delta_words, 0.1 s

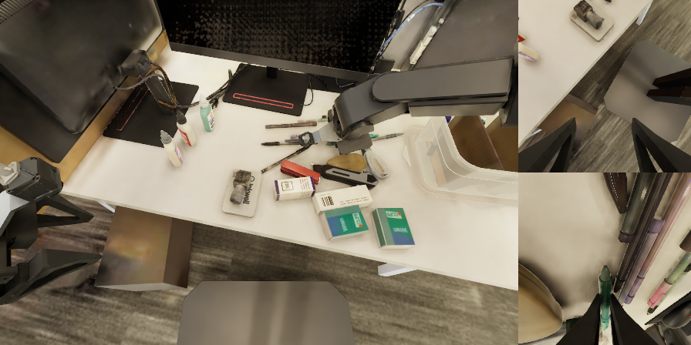R 211 450 352, 25 91 33, -21 -29 94, 9. L -217 291 73, 43 87 24, 49 0 -87, 56. Base. Camera 461, 0 87 50, 100 0 0

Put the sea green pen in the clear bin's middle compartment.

R up 5 away 1 tipaway 0 close 9 L right 0 open 1 B500500500
